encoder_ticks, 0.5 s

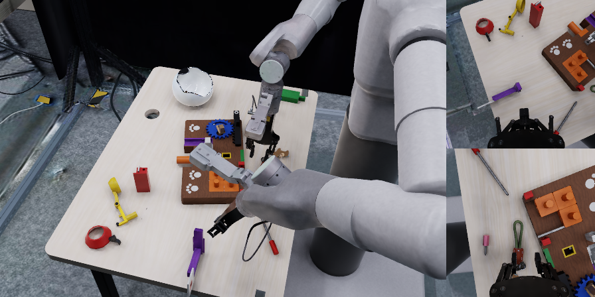R joints 39 27 -82 -101 18 62 24, 273 2 73, 5 28 -96, 99 -10 2, 34. L joints -30 91 74 -126 -84 21 21, 311 299 151, 47 -18 -86, -35 -94 0, 0. Camera 167 853 984, 17 -67 -72, -97 -24 0
2489,2357,1115,901,2250,2755,2324,34,1705,3087,2895,616,1092,2288,2285,0

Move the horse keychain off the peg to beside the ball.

2437,2370,1141,879,2254,2792,2281,33,1705,3087,2895,616,1092,2288,2285,0
